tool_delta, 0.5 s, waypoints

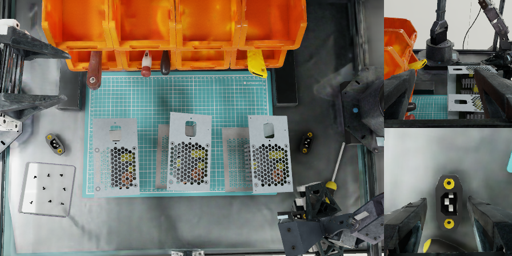R 254 774 -77, -21 98 -4, -21 -1 98, 41. L -178 465 149, 100 -4 -2, -2 -4 -100, 56. Camera 806, 2 99 16, 100 -2 0

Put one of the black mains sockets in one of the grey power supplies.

R501499496500500500477 L500500500
